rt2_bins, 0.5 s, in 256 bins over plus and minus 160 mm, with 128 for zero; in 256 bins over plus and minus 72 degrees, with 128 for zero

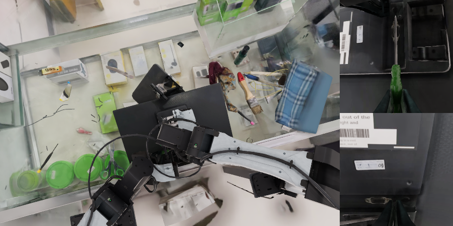R 198 -20 68, 16 2 -99, 6 -100 -1, 4. L 171 80 74, 39 -55 -74, -89 -4 -45, 10. Camera 154 48 842, 18 -4 -98, -22 -98 0

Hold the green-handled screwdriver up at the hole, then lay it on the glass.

0 128 128 125 128 128 128 251 127 121 123 128 128 128 255
